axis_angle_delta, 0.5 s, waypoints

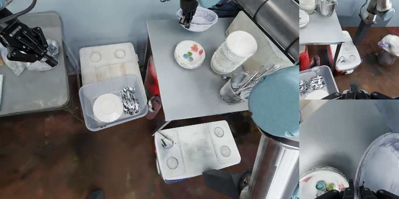R 779 -287 153, 1 -32 -95, 70 -68 24, 10. L 561 264 284, -41 -53 -74, -90 33 26, 0. Camera 259 88 701, 31 -18 -93, -22 -97 11

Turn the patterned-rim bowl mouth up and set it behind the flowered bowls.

right position: 4.8 -2.7 -7.8; rotation: -0.17 -0.58 -0.80 29.5; gripper: 0.0
left position: 0.0 0.0 0.1; rotation: -0.09 0.70 -0.71 0.3; gripper: 0.0
